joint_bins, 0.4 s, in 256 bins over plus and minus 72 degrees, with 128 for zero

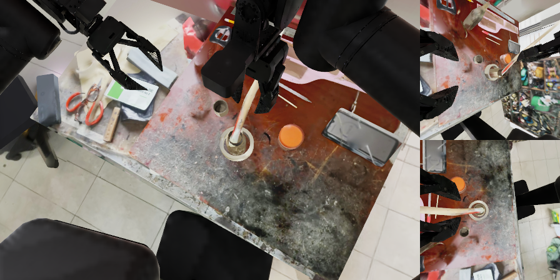R joints -110 -37 100 -91 -25 -17 92, 420 -89 178, -21 8 -98, 34 94 0, 41. L joints -72 55 -62 -89 31 13 -89, 454 156 136, -24 -67 -70, -94 34 0, 60. Camera 192 -149 704, 24 21 -95, 27 -95 -14

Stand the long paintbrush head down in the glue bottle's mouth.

117 127 123 122 117 137 136 112 128 128 128 128 128 128 128 162
